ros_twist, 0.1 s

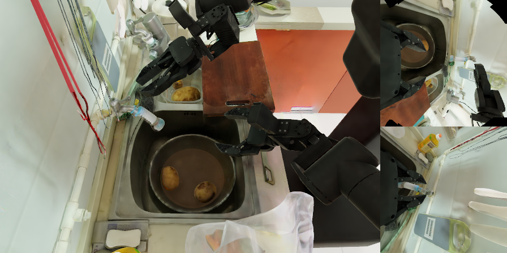R 584 58 467, 80 33 -50, 38 -93 0, 37. L 375 116 345, 71 -44 -55, -31 -90 31, 85. Camera 461 522 957, 0 -56 -83, -100 -1 0

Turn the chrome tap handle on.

right_twist: {linear: {x: 0.007, y: 0.004, z: -0.004}, angular: {x: 0.00, y: 0.00, z: 0.00}}
right_gripper: {position: 0.036}
left_twist: {linear: {x: 0.000, y: 0.000, z: 0.000}, angular: {x: 0.00, y: 0.00, z: 0.00}}
left_gripper: {position: 0.086}
